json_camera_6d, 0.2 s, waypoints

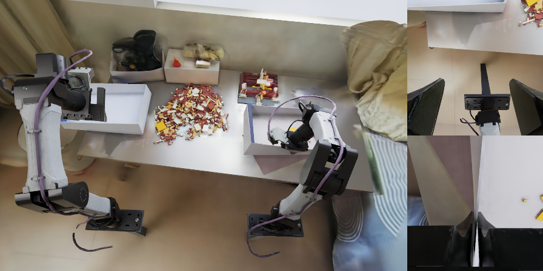R 371 68 949, -24 51 83, 4 -85 53, 4. L -369 -61 741, 0 1 100, 100 6 0, 87. Camera 932, 2 -48 -88
{"right": {"position": [0.371, 0.068, 0.949], "rotation": [-0.971, -0.155, -0.181, 0.036, -0.845, 0.533], "gripper": 0.004}, "left": {"position": [-0.369, -0.061, 0.741], "rotation": [0.061, -0.998, 0.007, 0.998, 0.061, 0.000], "gripper": 0.087}}

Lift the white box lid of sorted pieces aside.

{"right": {"position": [0.427, 0.066, 0.915], "rotation": [-0.881, -0.473, -0.028, 0.387, -0.752, 0.533], "gripper": 0.000}, "left": {"position": [-0.369, -0.061, 0.741], "rotation": [0.061, -0.998, 0.007, 0.998, 0.061, 0.000], "gripper": 0.087}}
